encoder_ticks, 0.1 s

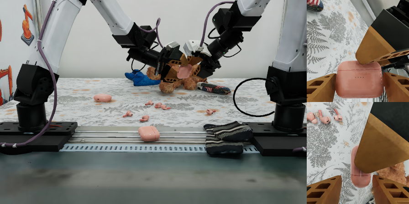R joints 18 84 45 -13 -33 -94, 312 -112 116, 33 67 -67, 71 29 64, 39. L joints -34 120 75 -5 61 -12, 311 -78 114, -21 -91 -35, -59 -17 79, 60. Camera -617 -5 263, 96 3 -27, 3 -100 0
2255,3008,2562,1902,1677,976,39,1658,3410,2904,1993,2740,1912,60

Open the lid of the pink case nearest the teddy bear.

2256,3009,2562,1919,1677,988,39,1658,3410,2904,1993,2740,1912,50
